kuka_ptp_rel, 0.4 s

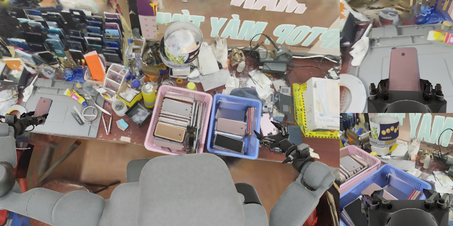R joints 84 -74 -86 117 3 -29 -79, 303 -445 226, 75 31 -58, 40 -92 2, 89. L joints 14 -23 52 -39 -67 4 38, 506 647 31, 59 -17 -79, -27 -96 0, 67. Camera 60 -12 1322, 29 -2 -96, -7 -100 0

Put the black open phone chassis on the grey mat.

L: PTP_REL {A1 0.65, A2 -1.77, A3 -0.02, A4 2.78, A5 -0.10, A6 -1.12, A7 0.70}
L: GRIP(25.9)
